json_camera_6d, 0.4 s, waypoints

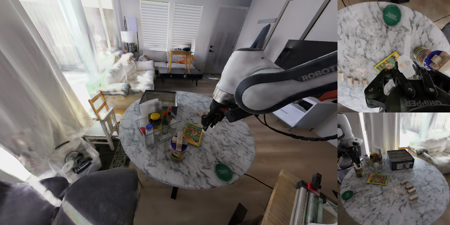R 199 74 537, -10 76 64, -89 22 -40, 46. Camera 577, 6 -80 -60
{"arm": {"position": [0.199, 0.074, 0.537], "rotation": [0.441, 0.615, -0.654, -0.892, 0.217, -0.397], "gripper": 0.046}}

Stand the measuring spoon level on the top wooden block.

{"arm": {"position": [0.086, 0.060, 0.486], "rotation": [-0.056, 0.662, -0.748, -0.997, -0.074, 0.009], "gripper": 0.006}}
